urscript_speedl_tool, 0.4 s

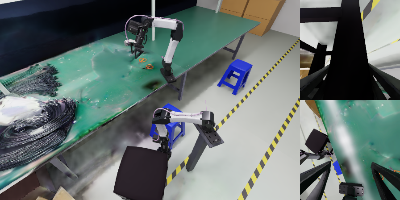R -124 595 1033, -38 90 -23, -35 9 93, 90. L 98 1266 510, -6 84 -54, 98 -7 -21, 71. Camera 895, -1 73 69, 100 1 0

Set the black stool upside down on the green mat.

speedl(in_tool([0.007, -0.031, 0.028, 0.10, -0.01, 0.06]), a=5) # right
rq_move(0) # right
speedl(in_tool([-0.037, -0.030, -0.036, -0.04, 0.16, -0.07]), a=5) # left
rq_move(167) # left
